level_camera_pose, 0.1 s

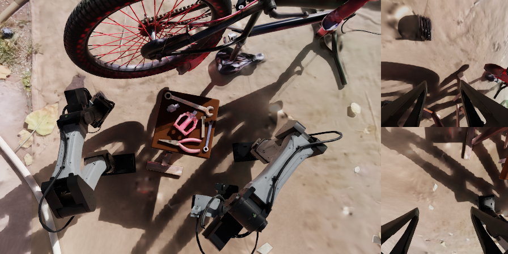R 92 810 -126, -13 98 -14, 12 16 98, 97. L -335 988 236, 19 90 39, 63 -42 66, 61. Camera 1158, 0 99 16, 100 0 0
R523703218487598486512516598097 L416747309519590539563458566061

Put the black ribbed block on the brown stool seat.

R523703218487598486512516598098 L412751313521592533565462565062
